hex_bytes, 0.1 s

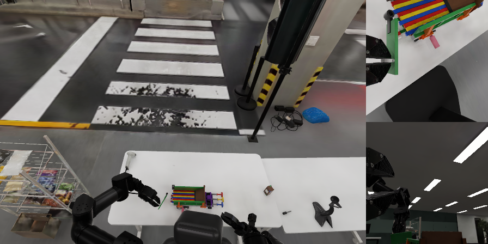R 290 1184 366, -80 -39 45, -37 92 14, 25. L -124 1260 457, 51 84 -17, -50 13 -86, 6. Camera 1398, 2 72 69, 100 -3 0

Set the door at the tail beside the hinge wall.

800800800800800800C0C7D9854891808873769FFF
